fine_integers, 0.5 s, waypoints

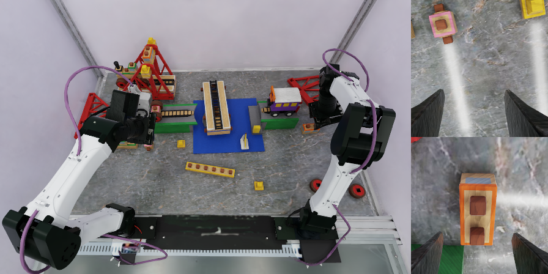R 395 -409 69, 3 -34 -94, -100 -6 -1, 55. L 270 233 183, 57 -10 -81, -18 -98 0, 46. Camera -110 4 850, 49 3 -87, 1 -100 -3
39489,-40883,6936,20954,-19842,3793,5468,26971,23304,18315,29324,-2681,9406,4649

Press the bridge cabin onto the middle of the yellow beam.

39465,-40668,3744,21090,-19782,3669,5481,26986,23300,18216,29347,-2685,9354,4754
